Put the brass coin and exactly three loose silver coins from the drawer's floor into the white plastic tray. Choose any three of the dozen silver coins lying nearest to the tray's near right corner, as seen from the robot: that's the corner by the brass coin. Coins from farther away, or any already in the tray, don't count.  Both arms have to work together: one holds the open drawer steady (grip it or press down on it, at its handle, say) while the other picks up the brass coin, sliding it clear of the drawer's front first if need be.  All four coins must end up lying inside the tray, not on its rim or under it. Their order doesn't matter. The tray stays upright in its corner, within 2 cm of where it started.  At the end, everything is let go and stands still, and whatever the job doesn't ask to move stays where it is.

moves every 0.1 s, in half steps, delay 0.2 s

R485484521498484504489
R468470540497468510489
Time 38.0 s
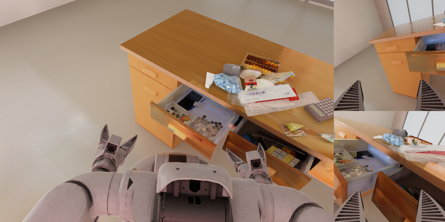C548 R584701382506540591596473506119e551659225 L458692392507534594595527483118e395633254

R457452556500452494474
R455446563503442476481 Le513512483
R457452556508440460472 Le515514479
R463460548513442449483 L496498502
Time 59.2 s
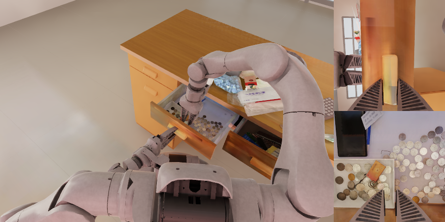C548 R530720426492600503576508436023e583591367 L516720415563514576491599490029e400670304

R534534456501500512500
R519542473500500506500
R508540492e518532507
R504528498e512528507
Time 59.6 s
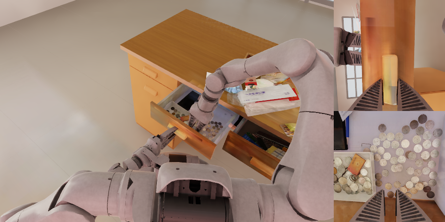C548 R537723416482598503576516437023e594586362 L516720415563514576491599490029e400670304

R506514496
R506506498
R506504500
R504502498
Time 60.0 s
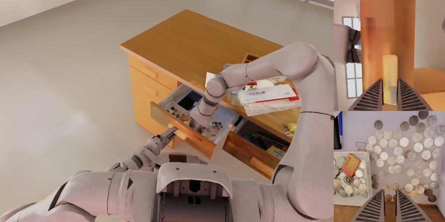C548 R537727416482598503576516437023e596589363 L516720415563514576491599490029e400670304

hold
hold
hold
hold
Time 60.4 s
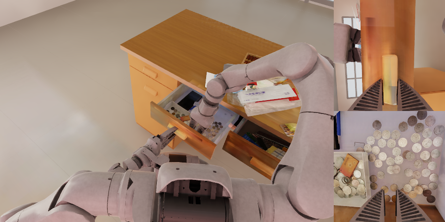C548 R538728416482598503576516437023e596589363 L516720415563514576491599490029e400670304

R500502500500500500482
R500504500500500500482
R500506500
R498508502498500500506
R498508502500500500506
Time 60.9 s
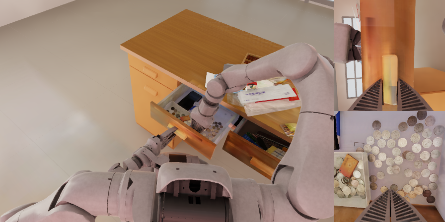C548 R538728416482598503576516437000e596589363 L516720415563514576491599490029e400670304

R498510498500500500506
R498508496500500502505e510514501
R498508500500500502505e510516501
R500506498498500500505
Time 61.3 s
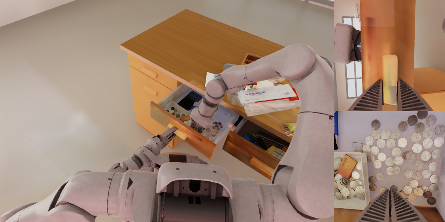C548 R538729416482598503576516437001e596590363 L516720415563514576491599490029e400670304

R500506498498500500505
R498504500500500500505
R498504498500500500505
R498504498500500500505
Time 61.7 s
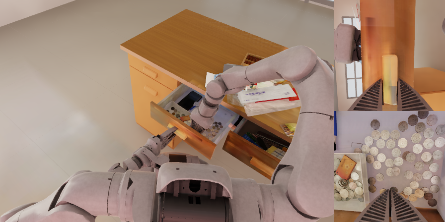C548 R538730416482598503576515436001e597592363 L516720415563514576491599490029e400670304

R498502500500500500505
R498502500500500502505
R498502500500500502505
R498502500500500500505
R498502498500500500505
R498502498500500500505
R502502502500500500505
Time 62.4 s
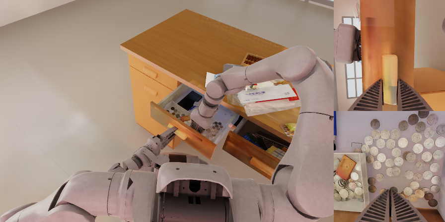C548 R538730416482598503576515437001e597592364 L516720415563514576491599490029e400670304

R506502504500500500505
R510502507500500500505
R517502509500500500505
R521502509498500500505
R520502507498500500505
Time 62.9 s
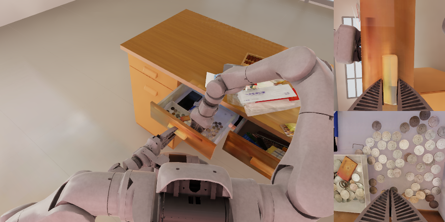C548 R539730417482598503576516437001e597593364 L516720415563514576491599490029e400670304

R514502503500500500505
R508500500500500500505
R506490498500500500505
R506480498498500500505
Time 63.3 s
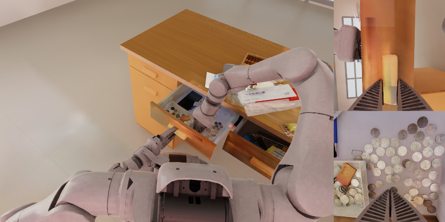C548 R541730419482598503576516437001e599593363 L516720415563514576491599490029e400670304

R508484500501478488505e490496503
R508492504505456478505
R506498500505448474524
R508502496505446474524
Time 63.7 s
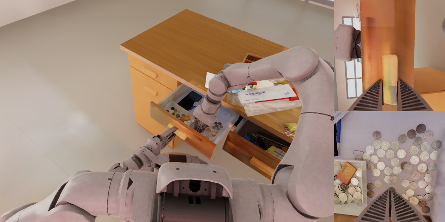C548 R543728419487599503582512445001e597593364 L516720415563514576491599490029e400670304

R502500496501466484514
R498500496500490496500
hold
hold
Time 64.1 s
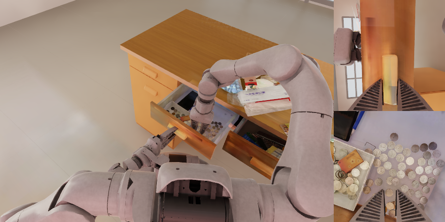C548 R544728419500600504595501470023e589592366 L516720415563514576491599490029e400670304

hold
hold
R498502502500484500500
R498506502500470498500
R494512494498478500500
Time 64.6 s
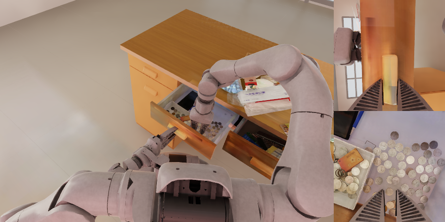C548 R544728419500600504596501472023e589592366 L516720415563514576491599490029e400670304

R494512492498492500500e474492503
R496508494e470486502
R494500498
R494500498
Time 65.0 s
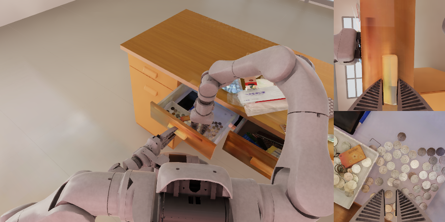C548 R544731419501600504599500483023e587593367 L516720415563514576491599490029e400670304

R496502498
R498502496
R498504496e486492501
R498504496e486492501
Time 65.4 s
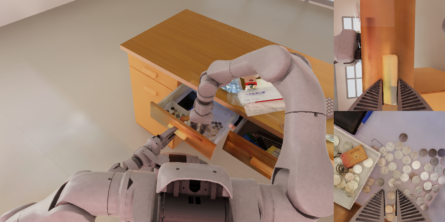C548 R544731420501600504599500484023e585592367 L516720415563514576491599490029e400670304

R498502496
R498502496
R498502496
R498502496
